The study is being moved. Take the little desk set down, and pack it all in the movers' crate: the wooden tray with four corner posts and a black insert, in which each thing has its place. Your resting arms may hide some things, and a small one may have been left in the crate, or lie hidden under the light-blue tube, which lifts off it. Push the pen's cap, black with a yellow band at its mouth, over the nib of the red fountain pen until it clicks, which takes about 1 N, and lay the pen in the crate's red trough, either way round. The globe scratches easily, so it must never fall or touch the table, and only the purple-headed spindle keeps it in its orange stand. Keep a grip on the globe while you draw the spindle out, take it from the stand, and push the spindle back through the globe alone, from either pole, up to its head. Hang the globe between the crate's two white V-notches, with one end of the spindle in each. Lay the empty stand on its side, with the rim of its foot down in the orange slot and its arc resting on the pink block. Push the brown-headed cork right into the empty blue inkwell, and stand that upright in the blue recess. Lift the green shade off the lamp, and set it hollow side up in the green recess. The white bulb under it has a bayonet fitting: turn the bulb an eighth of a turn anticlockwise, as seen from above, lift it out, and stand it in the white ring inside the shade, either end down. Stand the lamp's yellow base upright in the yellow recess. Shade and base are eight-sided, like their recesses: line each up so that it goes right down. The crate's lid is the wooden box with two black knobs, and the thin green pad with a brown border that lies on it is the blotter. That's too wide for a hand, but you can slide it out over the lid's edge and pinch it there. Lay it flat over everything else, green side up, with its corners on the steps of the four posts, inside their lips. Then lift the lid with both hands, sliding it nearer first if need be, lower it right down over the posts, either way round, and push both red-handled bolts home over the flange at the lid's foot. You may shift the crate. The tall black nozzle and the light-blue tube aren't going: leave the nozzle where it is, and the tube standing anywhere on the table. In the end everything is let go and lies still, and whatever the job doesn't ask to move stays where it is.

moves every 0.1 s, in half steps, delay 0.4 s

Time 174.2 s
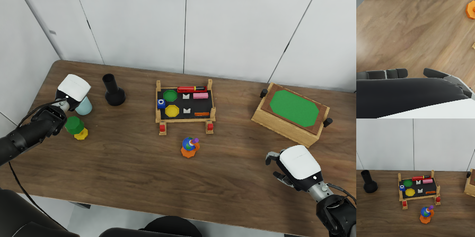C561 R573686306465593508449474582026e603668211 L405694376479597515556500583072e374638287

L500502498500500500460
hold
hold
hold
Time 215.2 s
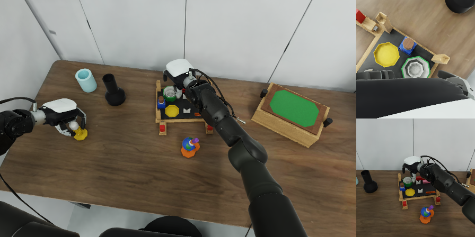C561 R491691389465593491445487583075e546653306 L407701347531585457563515576026e369639276

R513498490502498504500 L504468504
R524494481507494509500 L511438505
R543494471514492513500 L555432526506508497490
R556502459516492514500 L598442545509512495490
R561502453520496514500 L631454552511516489490
R561496449521498512500 L645458550513518486490
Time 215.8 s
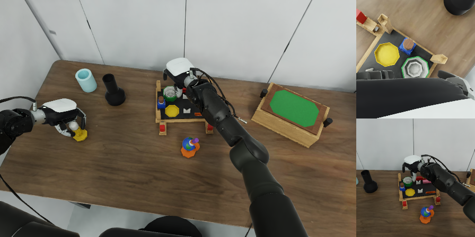C561 R492687388462592493444483581075e550656304 L408697346531584455563517576026e369638278

R558496445521500508500 L642462548513518486490
R560494447521502506500 L642460546513520488490
R560494447519504504500e548550424 L642460544513518490490
R560492445519506504500e542546423 L646460544513516490490
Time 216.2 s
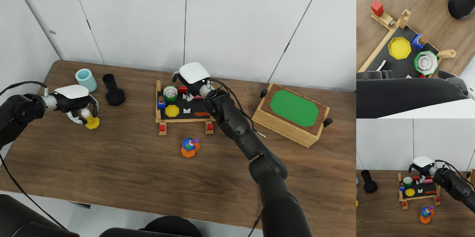C561 R503685380454589504443468576075e564664295 L427687355532585458568510572026e374639286

R556492443518506502500 L648462542513516494490
R556492443518506498500 L649464539512516497490
R554490446516508498500 L651476535504510500490
R554488448516510496500e524530425 L650488531500506504490
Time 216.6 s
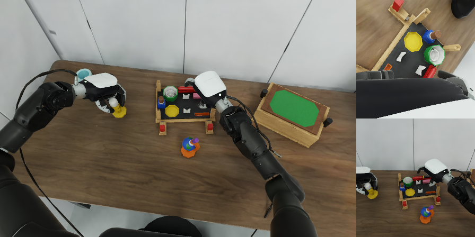C561 R515682372452586518447455572075e575672283 L451681363532586461576501566026e386644299

R549492450513508494500e514530428 L637516517489498509490
R543494451511508495500 L623538506477490513490
R539496455509508493500 L583556501481490510490
R536496460509506493500 L550562498487494508490
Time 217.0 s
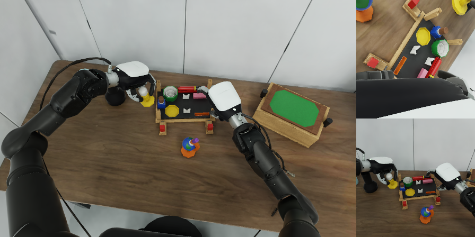C561 R524679363454584529449448568075e582677272 L474677370529588463579499561026e401646311

R533496468507506493500e501516454 L522556498492498503490
R529498471505506493500e493518457 L506546501e519532490
R521498475504504498500 L504534500e513528488
R511500477504502498500 L506526495
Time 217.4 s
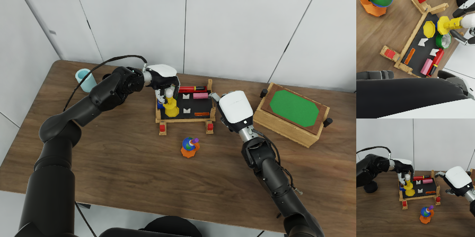C561 R532676355460583539450444566076e585680261 L493685371524586455575512564026e419648320

R508502483 L506518495
R507502487502502498500 L502512500
R505502493e488510487 L502506502
R499502494e489510491 L502504500
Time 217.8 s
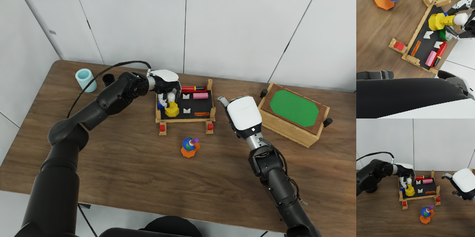C561 R538675351465582545451443566076e586682254 L494694371524585453574515566026e423652319

R500504496
R496504496
R496504496
R496504496
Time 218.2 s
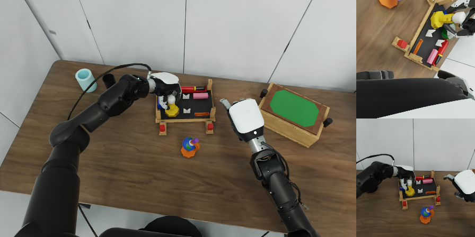C561 R539674350466582546451443566076e586683252 L493695371525585453574515566026e423653318

R498504496
hold
hold
hold
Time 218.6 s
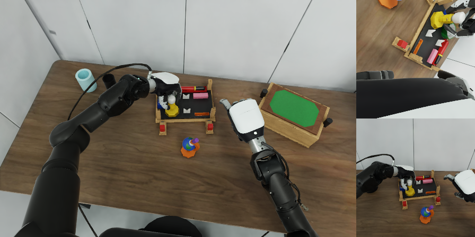C561 R539675349466582546451443566076e585683251 L494695371524585453574515565026e423653318

hold
L500504502502498498490
L500508502504496496490
L500514498
L496516496
L500512496
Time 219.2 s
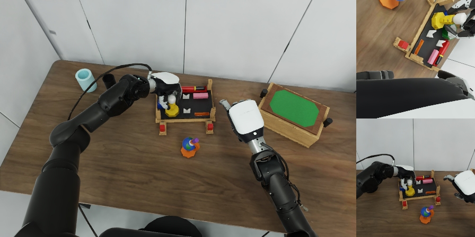C561 R539675349466582546451443566076e585683251 L494695371525585454574514566026e423654318

L500510498
L500508498
L500504498
hold
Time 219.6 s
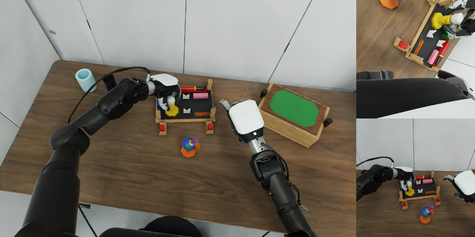C561 R539675349466582546451443566076e585683251 L493697371527585455573512567026e423655317

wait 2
L500502500498500500527
L500500500498500500527
L500500500500500500514
L500500498500500500505
hold
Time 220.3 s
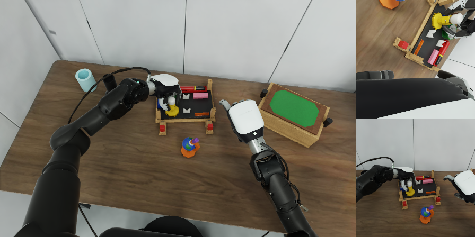C561 R539675349466582546451443566076e585683251 L494697371527585455573512567026e423656317

hold
hold
L495478509
L492456515502502500500
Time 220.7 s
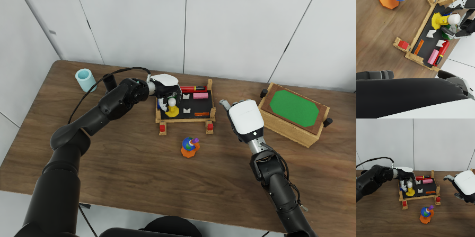C561 R539675349466582546451443566076e585683251 L494698372527585455573512567038e423655317

L493442523520518502500
L489436529541534503500
L494448519551546506500
L495460507553552508500
L499470490546560511500
L498472480540562514500
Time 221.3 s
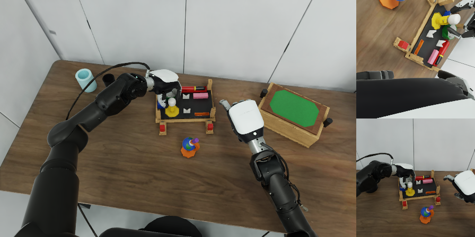C561 R539675349466582546451443566076e585683251 L493689375522590463581505559038e420652318

L496488484530552513500
L495502491521540510500e482416522
L488516499513520511500
L483516508507506509500
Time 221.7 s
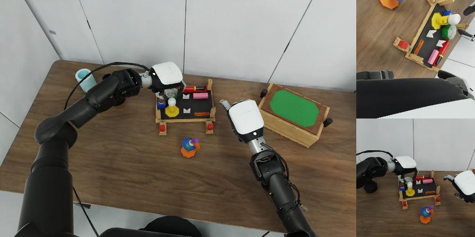C561 R539675349466582546451443566076e585683251 L494683373506599490598496521038e415645319

L493506509
L496504504e498486504
Le498486502
L496498502
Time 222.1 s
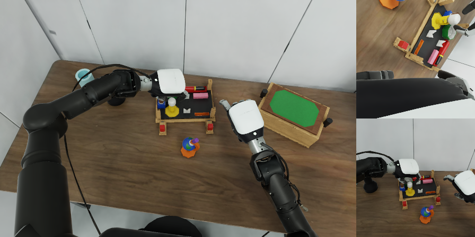C561 R539675349466582546451443566076e585683251 L494684371502600499600499502038e413636322

L498496504
hold
hold
hold
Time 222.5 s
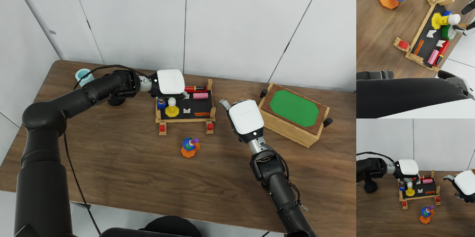C561 R539675349466582546451443566076e585683251 L494685371500600499600500501038e413635322

hold
hold
hold
L498510500
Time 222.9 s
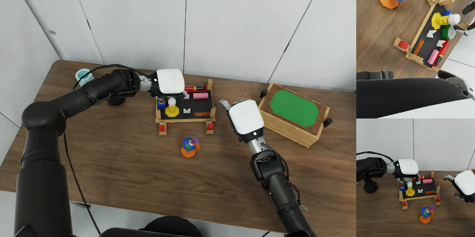C561 R539675349466582546451443566076e585683251 L494685371501600500600499502038e413635322

L498516500
L498520500
L498522500e503484506
L498518498500498500500e503476508
L496518498
L498512502
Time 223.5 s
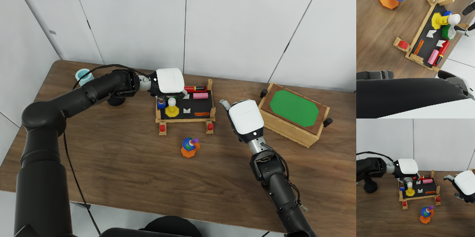C561 R539675349466582546451443566076e585683251 L494685372501600500600499502038e413635322

L502508500
L500506500500502500460e505484506
L500504498500502502460e505484506
L498502500500500504479
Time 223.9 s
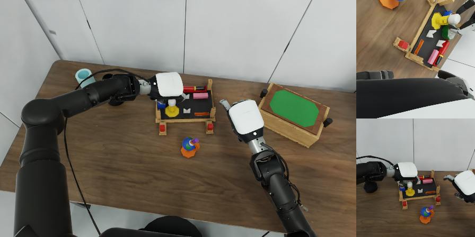C561 R539675349466582546451443566076e585683251 L493689372502600499600498503038e414633323

L502500500500500502479
L502502498500500500479
hold
hold
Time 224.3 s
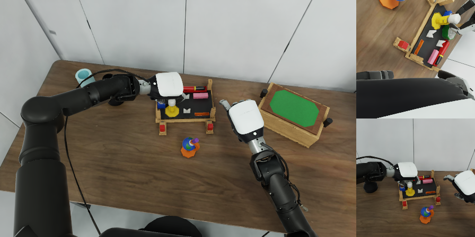C561 R539675349466582546451443566076e585683251 L493690372502600499600498503026e414631324

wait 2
L500502500500484500490
L500504498500468500490
L499506494500460500490
L501506490498460500490
L503506490498460498490
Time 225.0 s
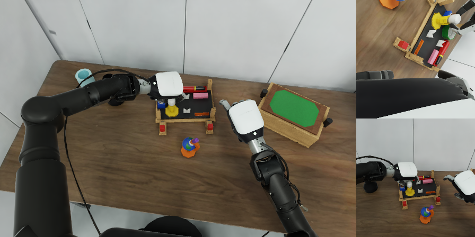C561 R539675349466582546451443566076e585683251 L493690373501600500600499507026e414632323

L505506489498462498490
L505506489498462498490
L507504491498462500490
L507504491498464500490e536618466
